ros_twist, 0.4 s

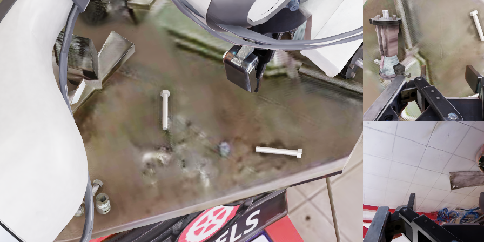R 351 -437 -99, 49 1 -87, 0 100 1, 88. L 584 296 73, 15 7 -99, -99 6 -14, 58. Camera 13 55 810, 50 31 -81, 53 -85 1

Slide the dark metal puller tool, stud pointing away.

right_twist: {linear: {x: 0.000, y: 0.000, z: 0.000}, angular: {x: 0.00, y: 0.00, z: 0.00}}
right_gripper: {position: 0.088}
left_twist: {linear: {x: 0.080, y: -0.027, z: -0.002}, angular: {x: 0.05, y: -0.11, z: -0.05}}
left_gripper: {position: 0.058}
